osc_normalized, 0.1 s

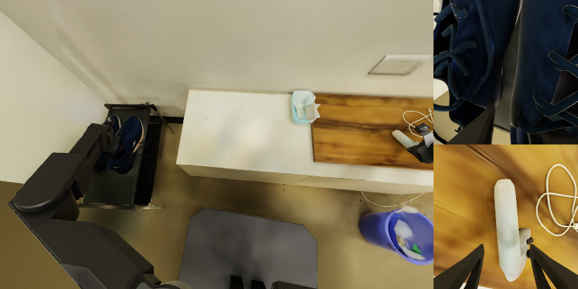R 558 -583 70, 45 -13 -89, 57 -72 39, 55. L 366 689 50, -14 37 -92, 10 -92 -38, 35. Camera 203 122 795, 32 11 -94, 16 -98 -6

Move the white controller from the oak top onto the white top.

[0.010, 0.018, -0.002, 0.000, 0.002, 0.010, -0.12, 0.000, -0.005, 0.010, 0.000, 0.000, 0.000, 0.30]
